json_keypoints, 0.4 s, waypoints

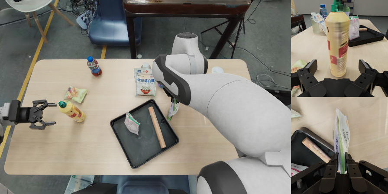R 529 -151 154, -36 -3 -93, -17 -98 10, 12. L 423 443 119, 22 -93 -31, -97 -23 0, 85. Camera 223 -32 895, 38 3 -92, 8 -100 -1
{"right": {"points": [571.8, -146.6, 265.8, 531.8, -135.0, 152.1, 526.4, -166.3, 155.3]}, "left": {"points": [396.8, 553.7, 156.3, 371.7, 430.7, 118.9, 473.9, 454.6, 119.0]}}

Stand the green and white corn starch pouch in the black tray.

{"right": {"points": [561.9, -143.5, 348.9, 520.6, -137.2, 236.0, 516.9, -156.9, 238.0]}, "left": {"points": [396.3, 553.9, 156.9, 371.5, 430.7, 120.0, 473.7, 455.0, 119.8]}}
